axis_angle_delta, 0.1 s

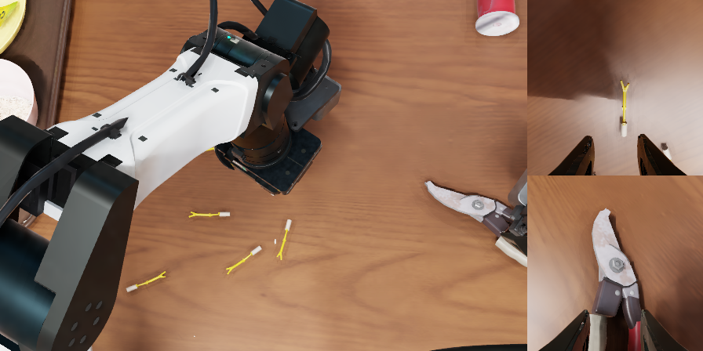R 257 -171 43, 47 56 -68, 82 -57 10, 29. L 319 89 45, 7 -3 -100, -55 -83 -1, 25. Camera -8 -1 868, 36 11 -93, 6 -99 -10

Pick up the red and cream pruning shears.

right position: -0.7 -0.1 -0.7; rotation: 0.12 0.99 -0.08 0.9; gripper: 2.9
left position: -0.9 0.2 -0.7; rotation: 0.61 0.72 0.32 1.1; gripper: 2.4
